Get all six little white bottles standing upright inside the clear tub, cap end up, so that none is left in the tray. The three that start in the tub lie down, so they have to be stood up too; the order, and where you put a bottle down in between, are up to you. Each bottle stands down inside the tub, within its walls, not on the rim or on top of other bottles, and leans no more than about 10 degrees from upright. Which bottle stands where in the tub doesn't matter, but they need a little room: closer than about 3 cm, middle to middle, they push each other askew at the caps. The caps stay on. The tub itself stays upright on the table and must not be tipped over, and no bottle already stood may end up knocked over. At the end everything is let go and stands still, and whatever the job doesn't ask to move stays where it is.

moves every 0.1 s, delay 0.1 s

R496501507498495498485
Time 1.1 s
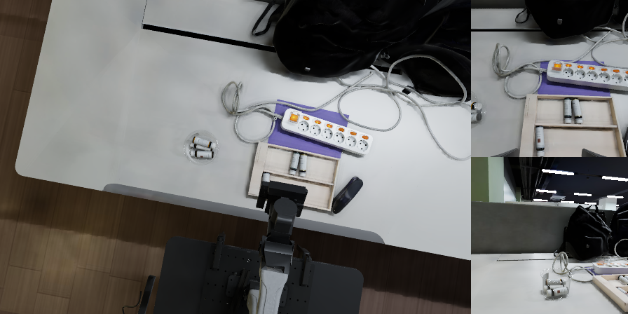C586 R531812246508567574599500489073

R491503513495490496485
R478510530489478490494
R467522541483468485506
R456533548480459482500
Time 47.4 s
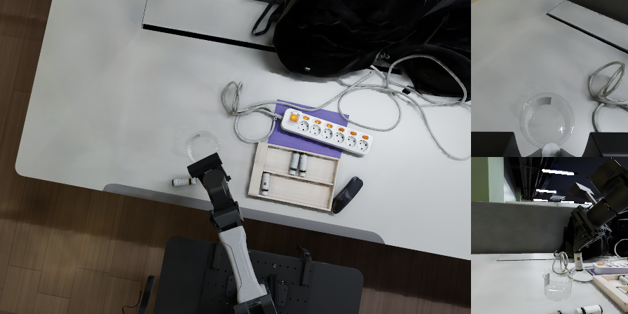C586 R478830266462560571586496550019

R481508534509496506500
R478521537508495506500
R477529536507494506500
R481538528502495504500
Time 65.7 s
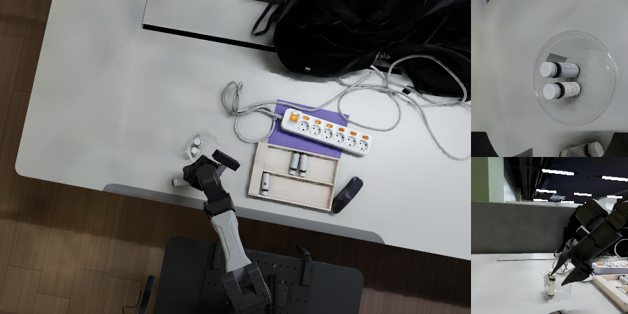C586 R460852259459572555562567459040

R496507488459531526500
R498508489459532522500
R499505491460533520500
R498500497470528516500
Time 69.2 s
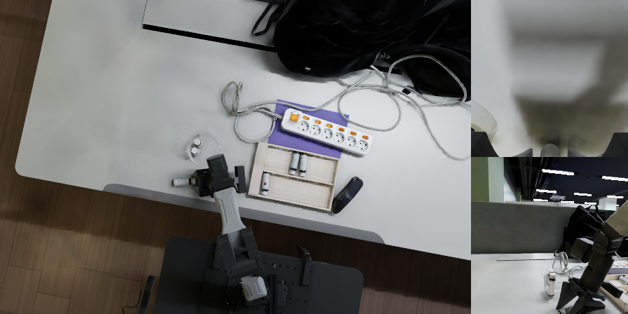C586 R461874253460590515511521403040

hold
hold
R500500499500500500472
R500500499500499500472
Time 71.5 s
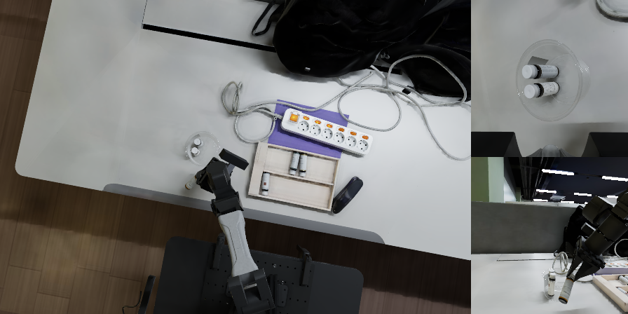C586 R471848259463573557582555483018

R527464506534470464500
R527462506533472464500
R526461506532474463500
R521468503525480469500
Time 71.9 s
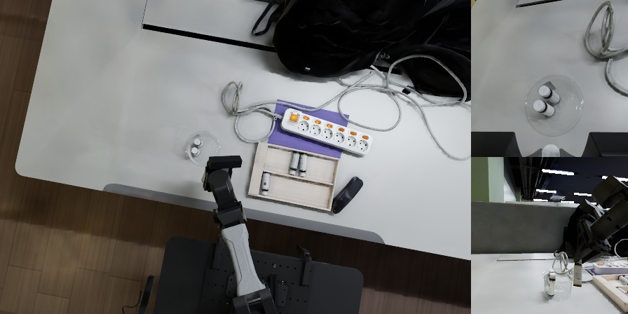C586 R479837262467562571594525522018

R516474501519485475500
R509484498511490483500
R504490496507494490500
R500492495504496495500
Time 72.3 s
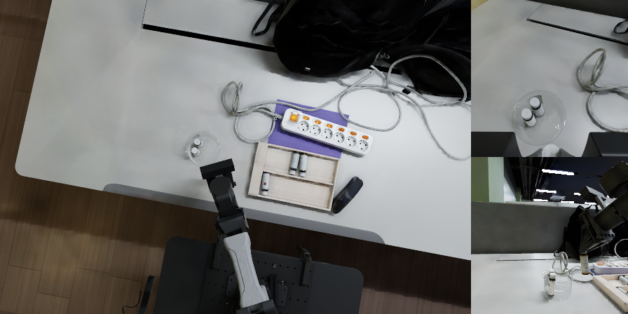C586 R483833263470558575594503535018

R498492495503497497500
R497491495503497499500
R496491495503498499500
R497493496
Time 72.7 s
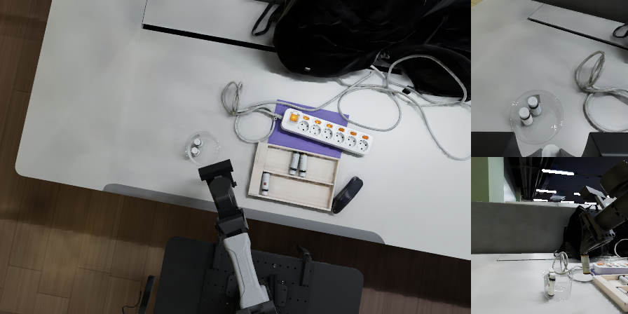C586 R483832263470557576593500537018

R498496497
hold
hold
hold
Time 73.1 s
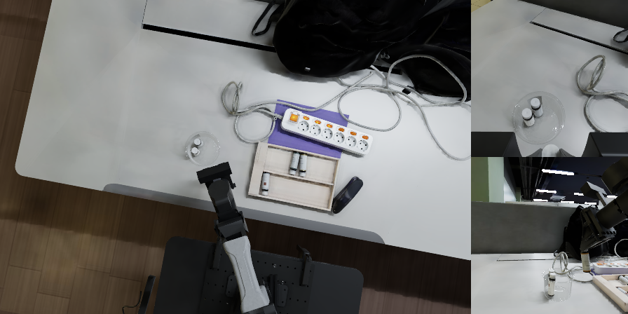C586 R483831262469557577593499537018

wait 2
R497500506502499501500
R495501513504499502500
R489502528509498504500
R484508538511498505500
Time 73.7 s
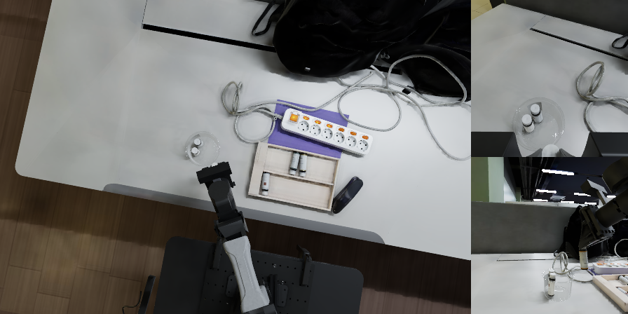C586 R482828265468551580593499537018

R482521542510497504500
R481528541509496504500
R484538533504496503500
R487547524500497501500
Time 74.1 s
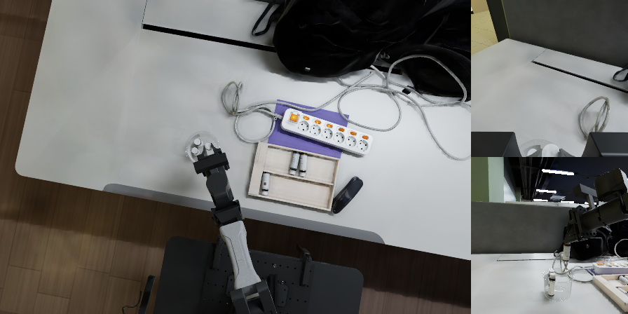C586 R476829282464531588592498538018

R492555516495498499500
R496558511492499498500
R498556507492500498500
R498551507493500498500
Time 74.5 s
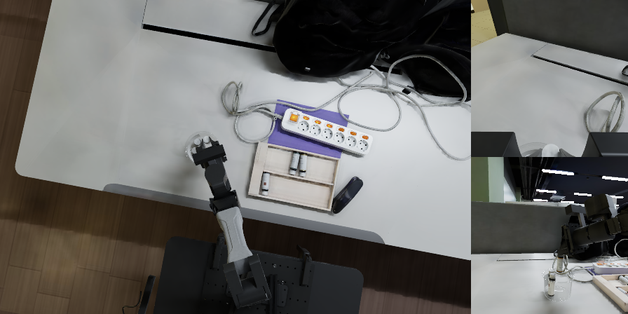C586 R474844286465535587592498538018

R499541505495500498500
R499535504496500499500
R499525503
R500522502497500499500
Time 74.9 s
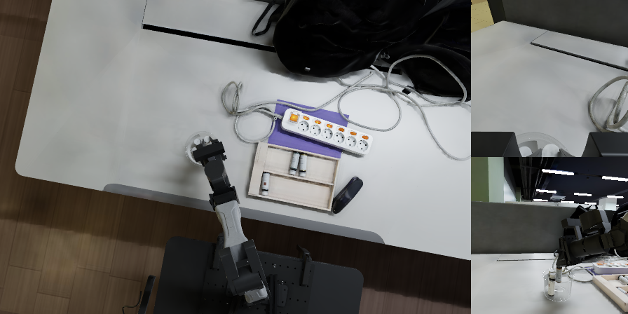C586 R474852287465537586592498539018

R500519501497500499500
R500517501497500499500
R500515501
R500514501
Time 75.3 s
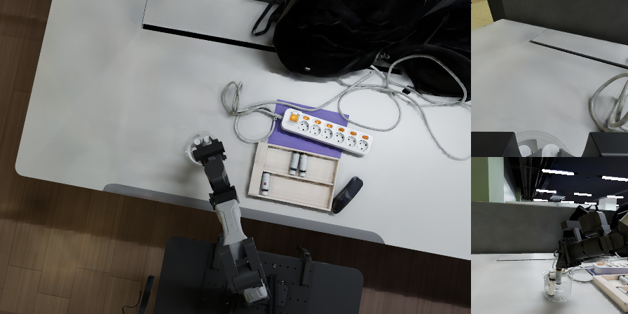C586 R474853287465537586592498539018

R500514501
R500514501
R500512501
R500505502
R500500502
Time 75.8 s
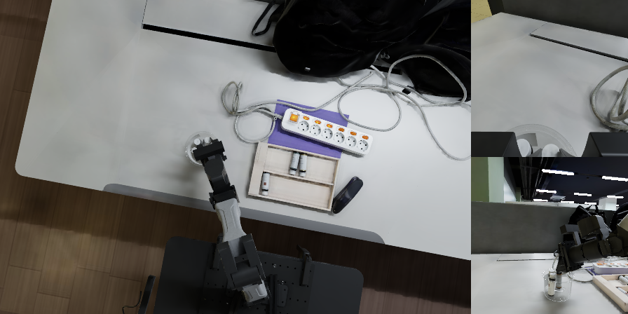C586 R474858287465540585592498539018

R500497502
R500498502
R500498502
R500498502
R500498502
R500498502
R500498502
R500498502
R499498502
R499497502501500500514
R500498501501500500512
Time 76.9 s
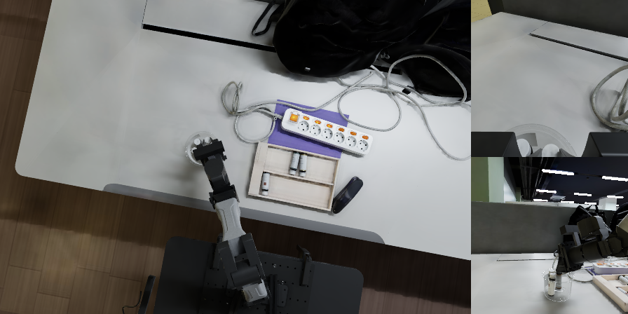C586 R474858287465540585592498539020

R500498501500500500508
hold
hold
R500502498
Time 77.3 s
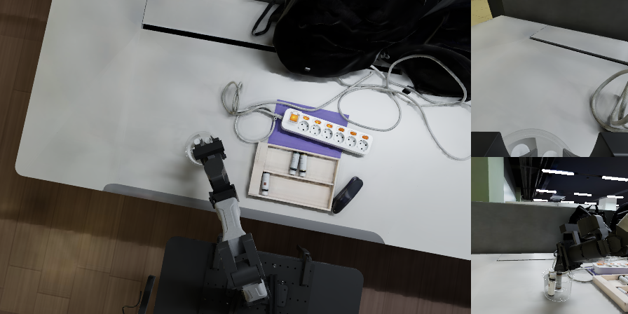C586 R474856288465539585592498539029

R501503498
R500497499501500501500
R500492500
R500475500505500502500
R500458501508500503500
R509445496509502504500
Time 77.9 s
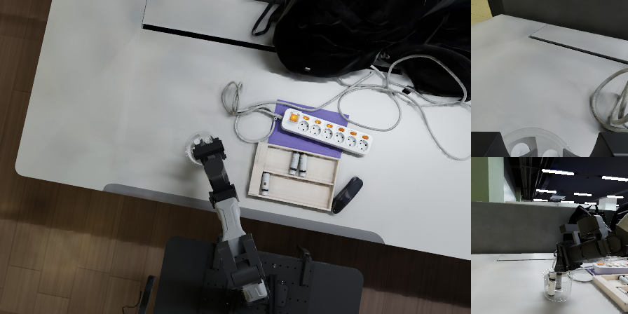C586 R474855288465538585592498539029

R519438491509503504500
R538456477503506503500
R558482464495509502500
R567506452489510502500
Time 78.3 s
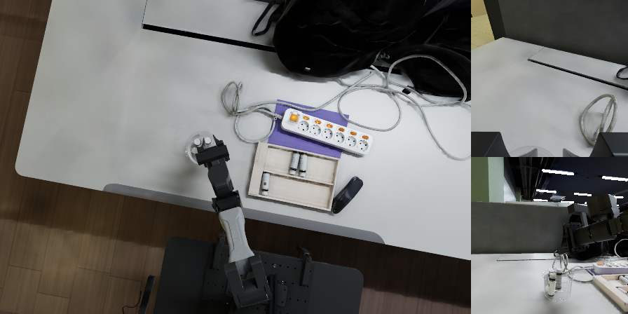C586 R480839285467532589594498535029

R564514447487510503500
R555515442488509504500
R549513439489509506500
R543517435489510507500
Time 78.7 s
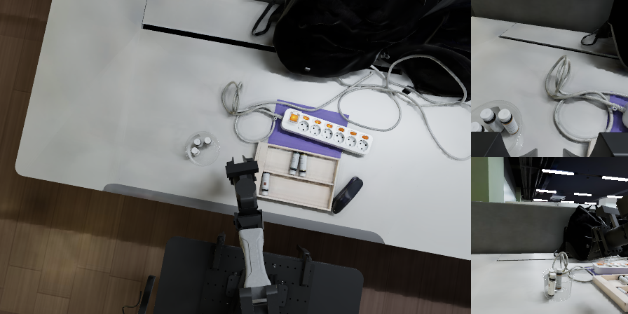C586 R502843269479546587597502522029

R539521433488511508500
R531525433488511509500
R525527434489511509500
R515523448492508509500
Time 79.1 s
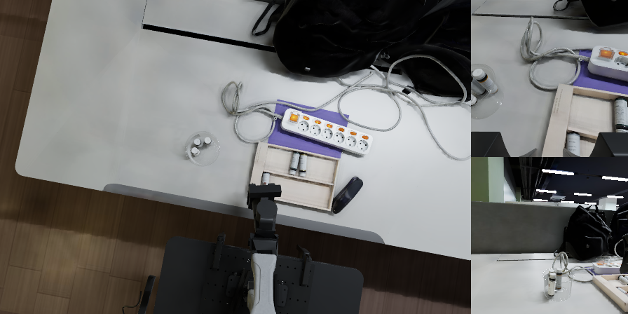C586 R517849248488557581599508508029

R508519461495506508500
R501512478498503506500
R498509486498501505500
R497507490499501504500
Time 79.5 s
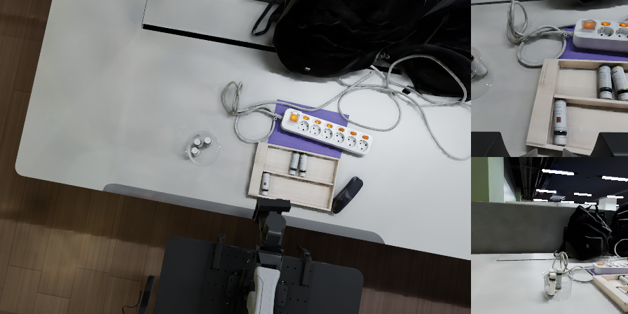C586 R521853238490561579599513502029

R498506491499501503500
R498506491499501503500
R498506492499501503500
R498506493499501503500
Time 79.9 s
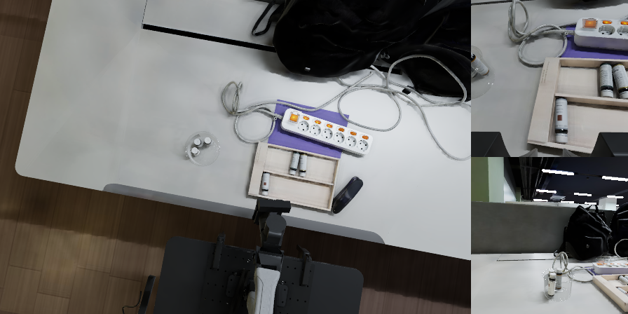C586 R521854237490561579599514502029

R499504496
R500501498
hold
hold
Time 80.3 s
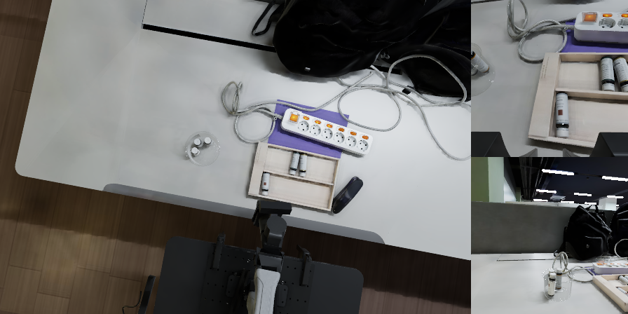C586 R520855236489561578599516501029

hold
hold
R503502505500501499505
R505502511501501498505
R512506523501502495500
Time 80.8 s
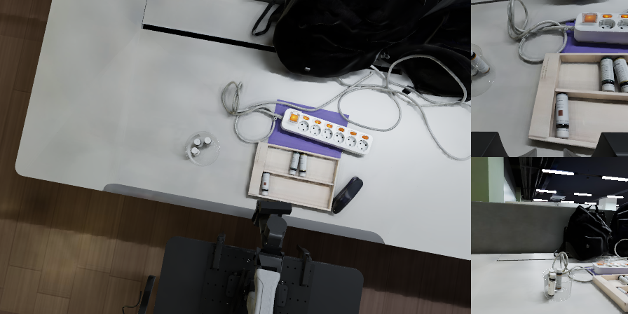C586 R520855237489561579599516501033

R518509533502504493500
R518514535501504493500
R517515534500503494500
R511518525498501496500
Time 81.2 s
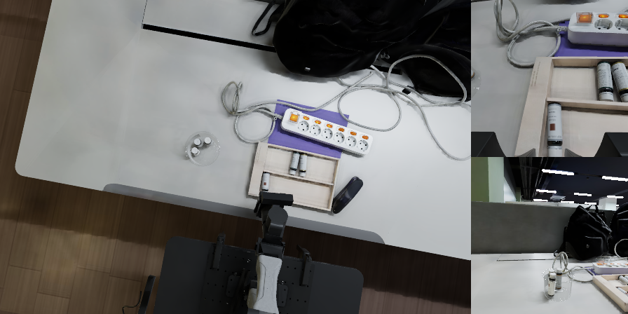C586 R524862244493562578599514498033

R506521517497499497500
R504516513498498497500
R503512512499498498500
R503505513501498498500
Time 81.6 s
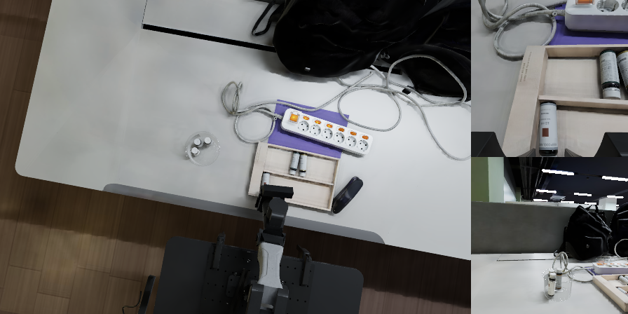C586 R524870245493566574599514497033

R503501513501498498500
R503500511501498497500
R503499510501499497500
R504498510501499497500
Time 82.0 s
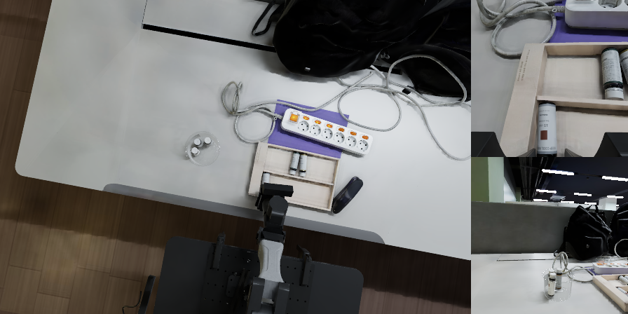C586 R524871246493566574599514497033

R505498510501500497500
R504498510501500497500
R504498510501500497500
R504498509501500497500
R504498509501500497500
R504497508502499497500
R503496507502499497500
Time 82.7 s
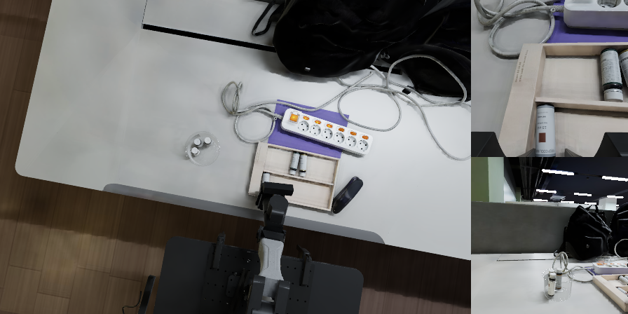C586 R525872247494567574599513497033

R501497505
R500498503
hold
hold
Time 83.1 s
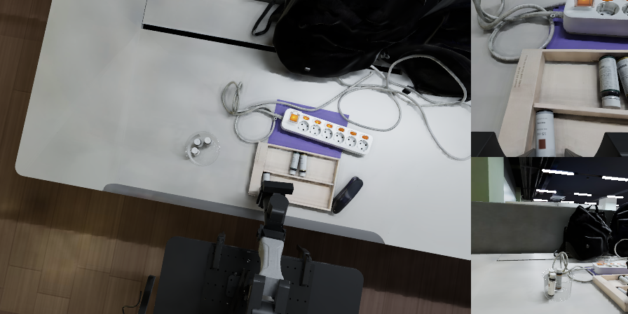C586 R526871248494566575599511497033

hold
R500500500500500500479
R500500500500500500479
R500500500500500501490
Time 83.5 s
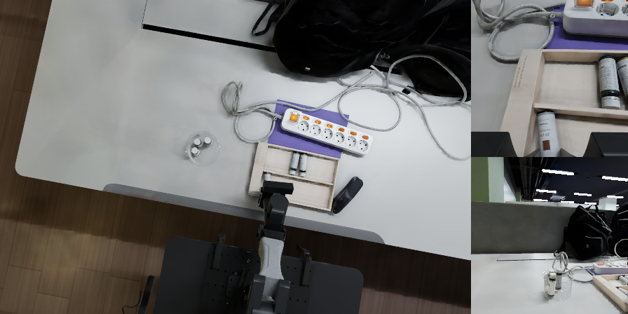C586 R526871248495566575599511497021

R500500500500500501492
R499500500500500500492
R499500500500500500492
R500495501501500500490
R500490502502500500490
R500471502507500499490
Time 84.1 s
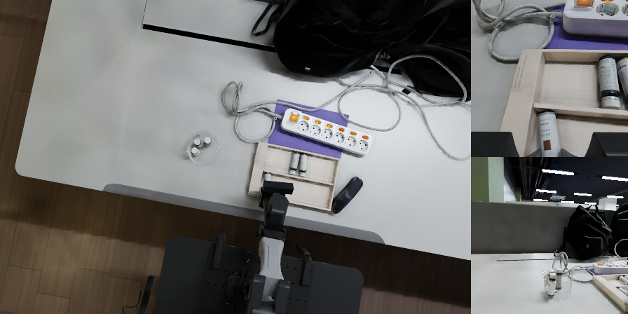C586 R526871248495566575599511497020

R501452503512500498490
R498441505511498494490
R494444504507495491490
R487465504493489483490
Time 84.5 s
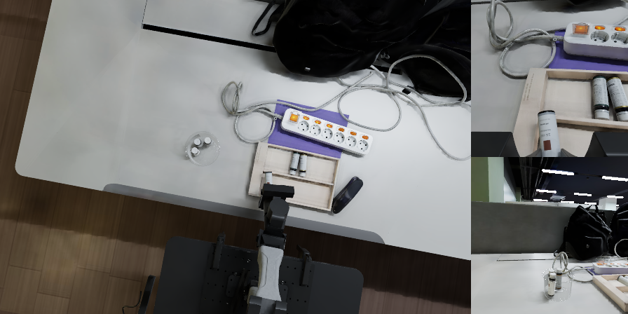C586 R525857249496561579600507500020

R483480506483484477490
R482488504477478470490
R486494502474476467490
R489495497473473465490
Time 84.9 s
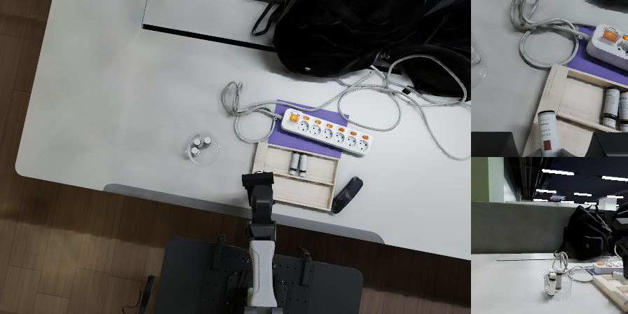C586 R517853249495578562597490520020

R491493498474471464490
R492496498473470465490
R492500499472469466490
R492505500472469467490
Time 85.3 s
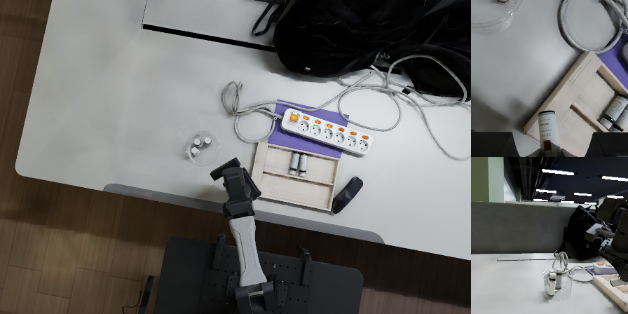C586 R511853246510594532577472557020

R491505501472468468490
R490503503472467469490
R488500505472466470490
R486500507472467471490
